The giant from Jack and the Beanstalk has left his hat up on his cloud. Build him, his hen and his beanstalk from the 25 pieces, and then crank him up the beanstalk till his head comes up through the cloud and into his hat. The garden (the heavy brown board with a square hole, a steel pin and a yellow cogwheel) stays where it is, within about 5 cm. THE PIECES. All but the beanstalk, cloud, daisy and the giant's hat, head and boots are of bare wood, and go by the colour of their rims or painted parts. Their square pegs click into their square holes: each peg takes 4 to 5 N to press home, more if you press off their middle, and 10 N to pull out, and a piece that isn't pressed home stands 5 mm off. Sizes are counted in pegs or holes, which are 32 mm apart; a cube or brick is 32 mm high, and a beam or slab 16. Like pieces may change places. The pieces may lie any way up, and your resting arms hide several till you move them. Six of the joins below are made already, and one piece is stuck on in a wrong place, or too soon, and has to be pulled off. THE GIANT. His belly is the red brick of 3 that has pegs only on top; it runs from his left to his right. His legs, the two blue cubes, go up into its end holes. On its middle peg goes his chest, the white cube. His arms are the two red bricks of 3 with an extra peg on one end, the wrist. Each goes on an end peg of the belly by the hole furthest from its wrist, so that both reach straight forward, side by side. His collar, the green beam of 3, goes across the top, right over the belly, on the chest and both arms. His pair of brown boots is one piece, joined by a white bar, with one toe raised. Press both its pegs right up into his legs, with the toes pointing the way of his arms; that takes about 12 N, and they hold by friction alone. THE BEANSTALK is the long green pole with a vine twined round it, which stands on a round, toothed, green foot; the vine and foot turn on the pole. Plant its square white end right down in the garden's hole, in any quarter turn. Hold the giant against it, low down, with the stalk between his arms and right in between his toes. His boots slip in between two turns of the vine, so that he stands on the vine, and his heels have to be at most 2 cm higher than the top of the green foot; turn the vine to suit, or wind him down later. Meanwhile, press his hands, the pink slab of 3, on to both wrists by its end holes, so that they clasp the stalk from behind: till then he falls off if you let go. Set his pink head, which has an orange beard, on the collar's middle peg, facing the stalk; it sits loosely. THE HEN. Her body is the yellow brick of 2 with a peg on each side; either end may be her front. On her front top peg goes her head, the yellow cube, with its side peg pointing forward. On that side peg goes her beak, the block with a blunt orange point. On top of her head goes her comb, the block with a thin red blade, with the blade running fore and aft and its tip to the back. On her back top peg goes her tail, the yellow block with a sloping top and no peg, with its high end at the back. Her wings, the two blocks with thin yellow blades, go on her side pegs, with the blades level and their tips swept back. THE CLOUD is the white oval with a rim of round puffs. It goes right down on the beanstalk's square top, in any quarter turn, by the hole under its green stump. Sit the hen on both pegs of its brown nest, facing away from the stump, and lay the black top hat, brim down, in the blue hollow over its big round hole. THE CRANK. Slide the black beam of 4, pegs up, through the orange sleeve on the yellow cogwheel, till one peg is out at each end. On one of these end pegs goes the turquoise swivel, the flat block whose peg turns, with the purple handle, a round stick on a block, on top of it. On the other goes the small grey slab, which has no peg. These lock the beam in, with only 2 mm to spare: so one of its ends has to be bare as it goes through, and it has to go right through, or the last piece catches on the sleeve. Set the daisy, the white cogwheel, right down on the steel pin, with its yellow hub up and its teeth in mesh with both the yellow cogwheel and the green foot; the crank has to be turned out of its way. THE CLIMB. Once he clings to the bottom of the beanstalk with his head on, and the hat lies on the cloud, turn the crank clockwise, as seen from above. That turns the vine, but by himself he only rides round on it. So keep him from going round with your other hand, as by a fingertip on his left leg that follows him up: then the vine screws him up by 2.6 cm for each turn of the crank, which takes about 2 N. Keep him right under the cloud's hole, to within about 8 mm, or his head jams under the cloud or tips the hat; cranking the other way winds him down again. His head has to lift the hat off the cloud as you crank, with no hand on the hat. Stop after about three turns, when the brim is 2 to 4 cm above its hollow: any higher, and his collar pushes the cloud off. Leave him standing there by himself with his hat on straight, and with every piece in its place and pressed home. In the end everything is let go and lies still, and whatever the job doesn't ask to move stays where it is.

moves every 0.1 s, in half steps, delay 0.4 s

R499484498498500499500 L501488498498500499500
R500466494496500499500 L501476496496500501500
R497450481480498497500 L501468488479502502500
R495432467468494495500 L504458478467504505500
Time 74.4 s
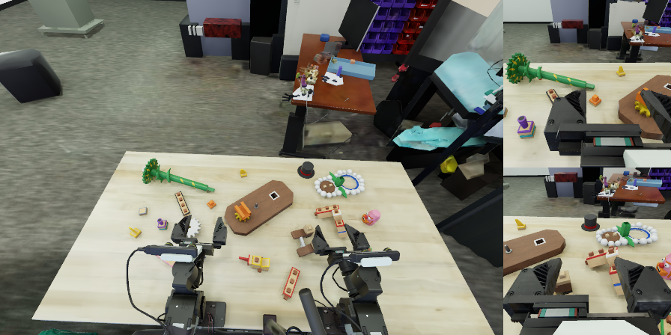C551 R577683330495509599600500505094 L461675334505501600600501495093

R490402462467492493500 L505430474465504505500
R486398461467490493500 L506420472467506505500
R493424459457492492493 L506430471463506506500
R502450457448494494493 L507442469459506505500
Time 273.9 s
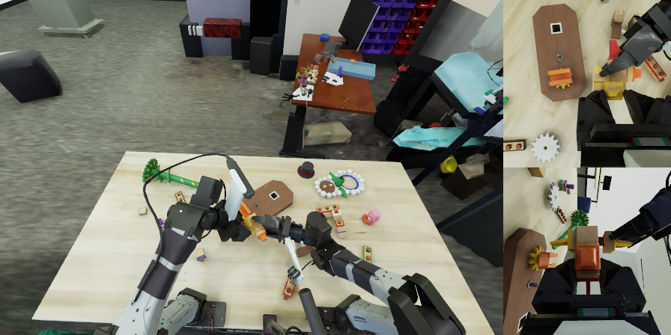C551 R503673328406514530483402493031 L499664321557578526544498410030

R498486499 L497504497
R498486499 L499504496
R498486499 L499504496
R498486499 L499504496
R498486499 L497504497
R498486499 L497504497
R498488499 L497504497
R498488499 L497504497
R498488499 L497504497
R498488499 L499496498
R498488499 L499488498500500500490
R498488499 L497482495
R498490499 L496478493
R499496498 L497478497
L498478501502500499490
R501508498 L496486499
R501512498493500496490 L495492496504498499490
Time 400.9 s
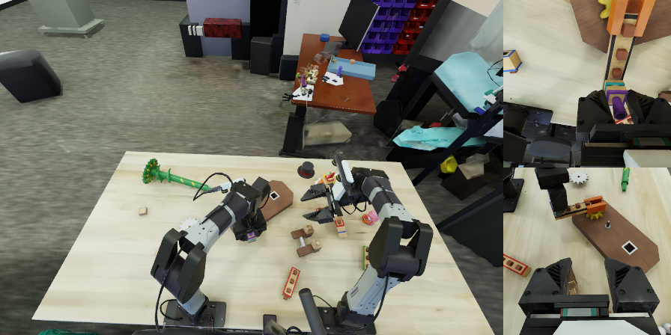C551 R550677343413549504504499600058 L503696322507600494595495531031

L503502503
L503502503
L503502503
L503502503
L503502503
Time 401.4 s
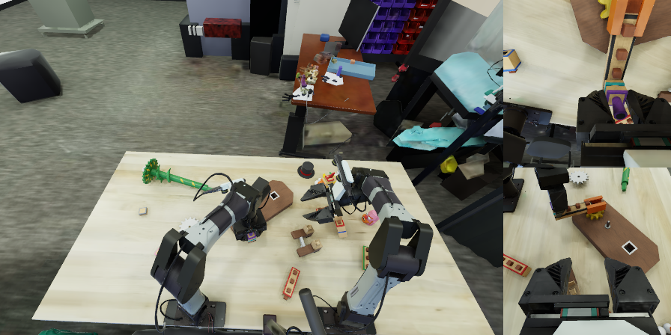C551 R550677343413549504504499600058 L503696322508600495595494532031

L503502503
L503502503
L503502503
L503502503
L503502503
L503502503
L501502502
L501502502
L501502502
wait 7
L499502504
L498502506501502502490
L495502509
L492502514501504502490
L490502520501506502490
L489502524501506502490
L490500528
L489500532
L488500536
L490500537505502504490
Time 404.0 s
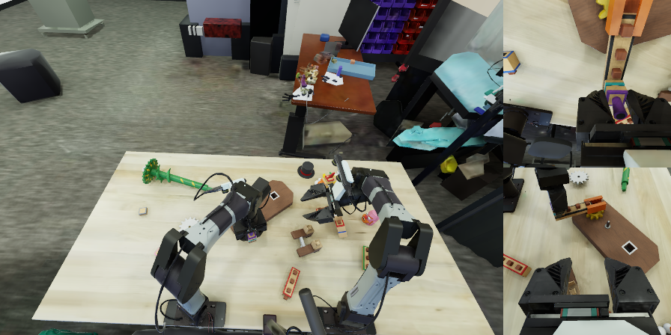C551 R550677343413549504504499600058 L503696322508600494595494530031

L488502542507500504490
L487502548510500503490
L485504554510500503490
L487504554512498503490
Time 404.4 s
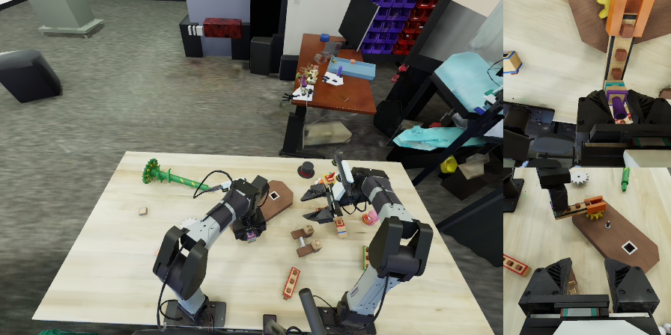C551 R550677343413549504504499600058 L503695322508599491596495529031

L485504560512498503490
L486506567513496504490
L484506570516496502490
L484508572518494503490
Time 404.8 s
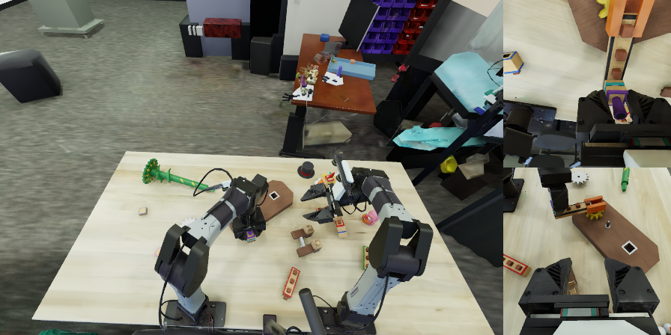C551 R550677343413549504504499600058 L502695322508599488596495527031

L482508578518494503490
L483510583520494503490
L481510588520492503490
L479510590524492505490
